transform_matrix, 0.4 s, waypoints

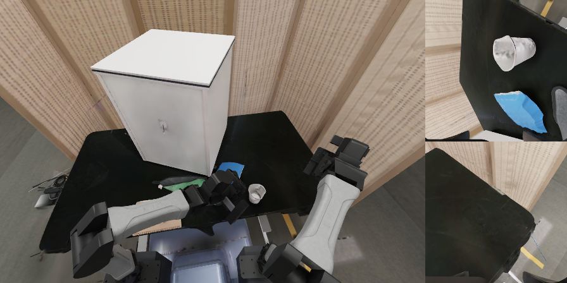R 228 -454 253, 52 -46 -72, -67 -75 0, 74. L 284 -134 177, 46 -65 -60, -33 51 -80, 73. Camera -66 -52 817, 66 -2 -75, -5 -100 -1
right matrix: 0.539 -0.666 0.516 0.228 -0.480 -0.746 -0.461 -0.454 0.692 0.001 -0.722 0.253; gripper: 0.074
left matrix: -0.824 -0.329 0.461 0.284 -0.566 0.506 -0.651 -0.134 -0.019 -0.797 -0.603 0.177; gripper: 0.073

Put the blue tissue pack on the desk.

left matrix: -0.836 -0.324 0.443 0.280 -0.549 0.505 -0.666 -0.135 -0.007 -0.800 -0.600 0.179; gripper: 0.074
